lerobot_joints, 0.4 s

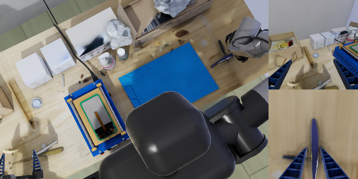R joints -21 -97 61 -104 114 -45 -149, 210 -513 20, 1 -21 -98, -100 -4 0, 33. L joints 28 14 53 -109 -69 -75 -12, 248 406 203, 90 -37 -24, -38 -92 0, 101. Camera 77 45 1381, 15 -8 -99, -49 -87 0
{"right_j1.pos": -21.4, "right_j2.pos": -97.3, "right_j3.pos": 61.4, "right_j4.pos": -103.6, "right_j5.pos": 114.3, "right_j6.pos": -44.9, "right_j7.pos": -149.0, "right_grip.pos": 32, "left_j1.pos": 28.1, "left_j2.pos": 14.4, "left_j3.pos": 52.7, "left_j4.pos": -109.0, "left_j5.pos": -69.0, "left_j6.pos": -75.2, "left_j7.pos": -12.3, "left_grip.pos": 100}

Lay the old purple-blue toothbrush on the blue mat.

{"right_j1.pos": -26.7, "right_j2.pos": -96.6, "right_j3.pos": 68.3, "right_j4.pos": -102.5, "right_j5.pos": 114.5, "right_j6.pos": -43.3, "right_j7.pos": -148.0, "right_grip.pos": 32, "left_j1.pos": 28.1, "left_j2.pos": 14.4, "left_j3.pos": 52.7, "left_j4.pos": -109.0, "left_j5.pos": -69.0, "left_j6.pos": -75.2, "left_j7.pos": -12.3, "left_grip.pos": 100}
